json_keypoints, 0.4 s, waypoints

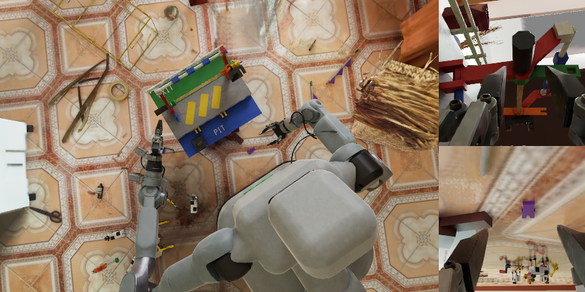R 188 -163 69, 2 70 -72, -100 -1 -3, 63. L 476 198 412, 74 -67 11, -14 0 99, 34. Camera 223 91 1533, 4 -3 -100, -56 -83 0
{"right": {"points": [185.6, -246.8, 155.2, 229.2, -162.8, 70.6, 146.4, -163.3, 68.0]}, "left": {"points": [387.1, 277.7, 399.5, 471.9, 197.9, 439.1, 479.5, 197.8, 385.3]}}

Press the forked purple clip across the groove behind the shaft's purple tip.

{"right": {"points": [178.3, -233.0, 138.9, 219.3, -147.5, 54.4, 136.1, -148.2, 54.3]}, "left": {"points": [387.3, 277.8, 399.4, 472.1, 197.9, 439.1, 479.8, 197.9, 384.8]}}
